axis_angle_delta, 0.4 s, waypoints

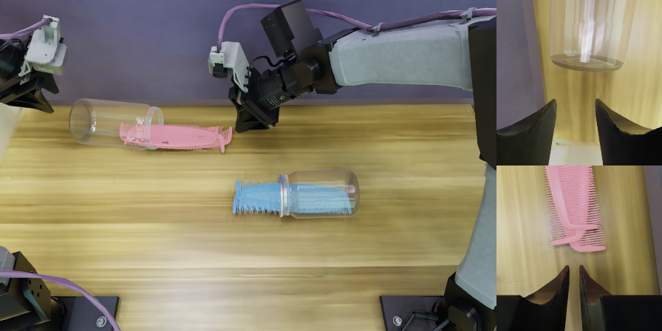R 339 18 62, 8 75 -65, 99 -12 -1, 10. L 366 363 108, 13 -50 -85, -99 2 -17, 39. Camera -72 1 572, 53 0 -85, 0 -100 0

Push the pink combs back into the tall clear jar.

right position: 1.1 0.4 -4.2; rotation: -0.73 0.69 0.01 0.4; gripper: 0.9
left position: 0.0 0.1 -3.8; rotation: 0.11 0.51 0.85 0.6; gripper: 4.0
